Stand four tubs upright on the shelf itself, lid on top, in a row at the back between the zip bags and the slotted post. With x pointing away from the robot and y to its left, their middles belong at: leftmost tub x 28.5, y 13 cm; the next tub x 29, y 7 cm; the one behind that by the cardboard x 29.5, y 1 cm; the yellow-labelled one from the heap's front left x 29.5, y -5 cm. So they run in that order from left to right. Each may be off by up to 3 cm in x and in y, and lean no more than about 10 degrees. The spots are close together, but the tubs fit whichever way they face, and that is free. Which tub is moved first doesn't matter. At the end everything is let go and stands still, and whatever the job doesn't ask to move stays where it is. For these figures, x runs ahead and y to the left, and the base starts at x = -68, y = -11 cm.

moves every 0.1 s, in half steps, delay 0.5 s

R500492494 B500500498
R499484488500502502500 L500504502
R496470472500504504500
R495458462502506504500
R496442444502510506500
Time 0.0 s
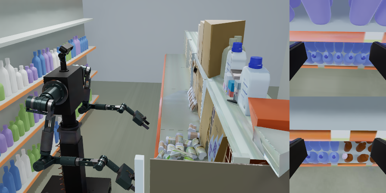C520 R493776593575566492491498400080e353733602 L507776805575566497495501400080e368733818 E500536

R495430432501510508500
R494416420501512510500
R492408412503514510500
R494400414503512510500
R494400418501512510500
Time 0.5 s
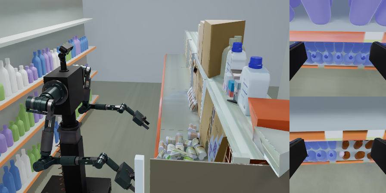C520 R491769585570571490486500401080e357733598 L507776804575566497495501400080e368733818 E500536

R499392426501512508500
R495390434503512508500
R498384442500512506500
R498382450500510506500
R499376460500506504500
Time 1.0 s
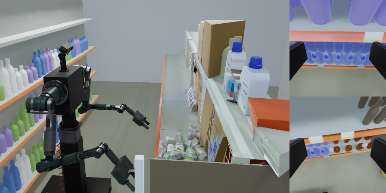C520 R488745562560579485475500403080e371727586 L508776804575566497494501400080e368733818 E500536

R499374466500506504500
R500374472
R500372476500504500500
R501384482
R501394486
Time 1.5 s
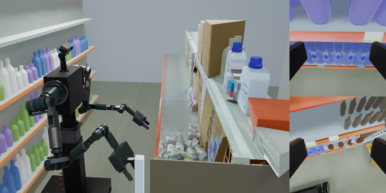C520 R486714548551584482466500406080e390714573 L508776804575566497494501400080e368733818 E500536

R501416490e528438472
R501432492e520448476
R502454494
R502472496
R502488498
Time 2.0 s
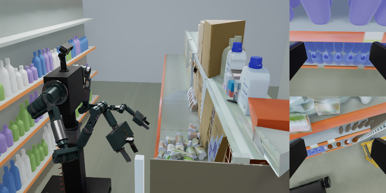C520 R485686543549585482464501407080e405697563 L508776804575566497494501400080e368733818 E500536

hold
hold
hold
B502504505
B505508510
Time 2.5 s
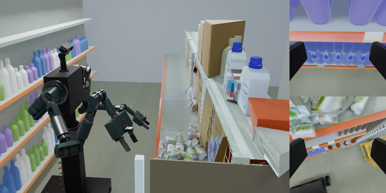C520 R485672541549585481463501407080e410686559 L508776804575566497494501400080e368733818 E500536

B507513514
B509515515
B510516517
B510516517
B510516517
B510516517
B510516517
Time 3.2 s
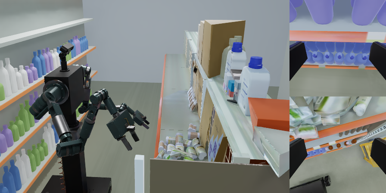C520 R488672544550585482464501407080e413686561 L507776808575566497495501400080e368733820 E500536

B510516518
B510516518
B510516517
B510516517
B510516517
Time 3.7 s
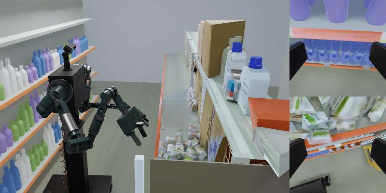C520 R498672556550585484468501405080e423686569 L507776819575566501500501400080e366733826 E500536

B510516517
B510516518
B510516518
B510516518
B510516517
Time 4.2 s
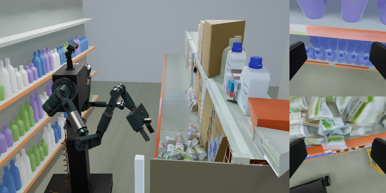C520 R509672568551585486473501404080e433686579 L505776832575566504504501400080e365733832 E500536

B510516517
B510516517
B510516517
B510516517
B510515517
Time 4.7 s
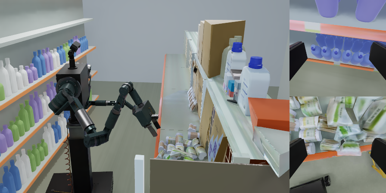C520 R519672581551585488477501403080e442686588 L503776844574566507509501400080e363733838 E500536

B510515517
B509515517
B509516517
B510516518
B510516517
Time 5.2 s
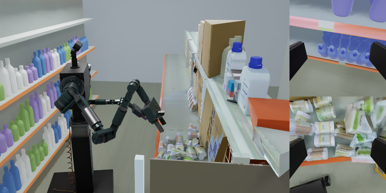C520 R527672592552585490481501402080e450686596 L501776855574566510512501401080e361733843 E500536

B510516517
B510516517
B510516517
B510516518
B510516518
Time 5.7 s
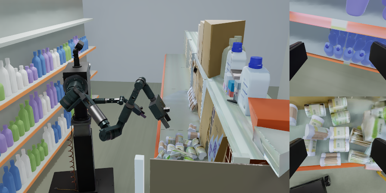C520 R536672606552585493485501401080e459686606 L498776867574566514517501401080e359733849 E500536

B510515517
B510515517
B510515517
B510516517
B510516517
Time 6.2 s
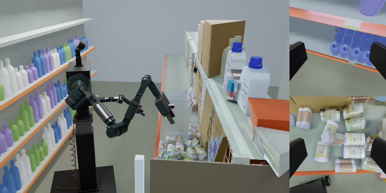C520 R543672618553585495489501401080e466686615 L495776877573566516521501402080e357733854 E500536

B510516517
B510516518
B510515518
B510515517
B508511512
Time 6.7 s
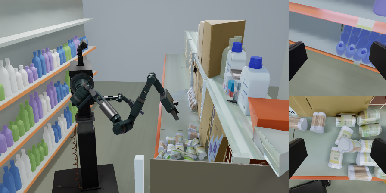C520 R550672631553585497493501400080e473686625 L491776889572566520525501403080e354733859 E500536

B505507508
hold
hold
hold
hold
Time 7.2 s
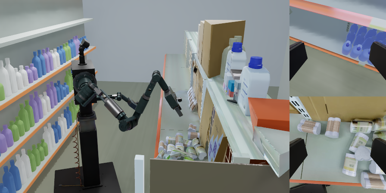C520 R557672646553585499498501400080e480686636 L487776901571566523529501404080e351733864 E500536

hold
E345502
E345502
E391501
E462501
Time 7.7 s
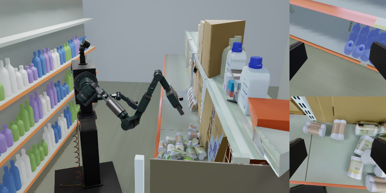C520 R558672649553585500499501400080e482686639 L485776903571566524530501405080e350733865 E497536

E494501
hold
hold
R505504511492492502479
R509510520486484503479
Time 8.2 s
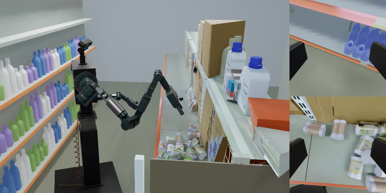C520 R558672649553585500499501400080e482686639 L485776903571566524530501405080e350733865 E470536

R518522539475470506500
R527532557463456509500
R533538572456446513500
R537542581452440514500
R542546590453438518500
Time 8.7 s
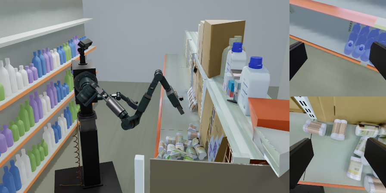C520 R559673651552586499505495400059e483684639 L486776902571566524530501405080e350733865 E469536

R543550594454438520500
R544554592457440519500
R543558588462444520500
R533556557472460518500
R527554532480472511500
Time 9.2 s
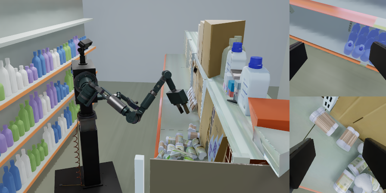C520 R568683667545588488550464422059e485680643 L486776902571566523530501405080e350733866 E469536

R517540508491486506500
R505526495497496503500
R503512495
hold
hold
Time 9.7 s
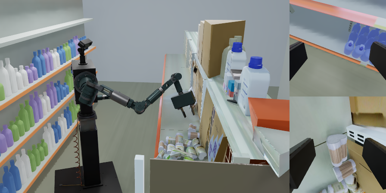C520 R580700688538589477586456474059e491673658 L485776903571566524531501405080e350733865 E469536

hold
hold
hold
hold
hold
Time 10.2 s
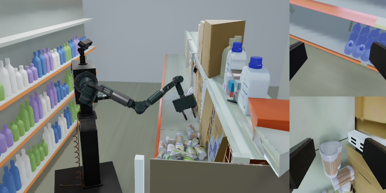C520 R581703689538590477587457476059e491673659 L485776903571566524531501405080e350733865 E469536

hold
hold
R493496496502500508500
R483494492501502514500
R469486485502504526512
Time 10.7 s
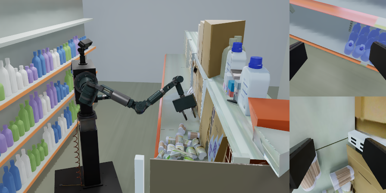C520 R581703689538590477587457476059e491673659 L485776903571566524531501405080e350733865 E469536

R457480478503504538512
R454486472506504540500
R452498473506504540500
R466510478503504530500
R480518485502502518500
